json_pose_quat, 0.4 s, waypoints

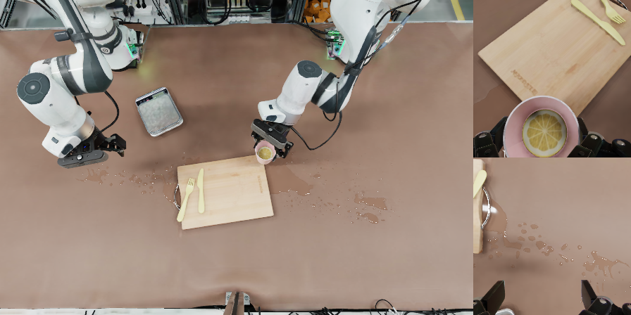R 549 -405 201, 8 2 -100, 22 -98 0, 85. L 501 105 101, 36 -29 -89, -61 -79 1, 75. Camera 861 26 1043, -34 -2 -94, 0 100 -2
{"right": {"position": [0.549, -0.405, 0.201], "rotation": [0.005, -0.993, -0.110, -0.043], "gripper": 0.085}, "left": {"position": [0.501, 0.105, 0.101], "rotation": [0.080, 0.920, -0.312, 0.224], "gripper": 0.075}}

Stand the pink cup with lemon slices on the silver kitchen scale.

{"right": {"position": [0.545, -0.407, 0.205], "rotation": [0.004, -0.993, -0.110, -0.041]}, "left": {"position": [0.425, -0.035, 0.123], "rotation": [0.101, 0.882, -0.409, 0.211], "gripper": 0.035}}
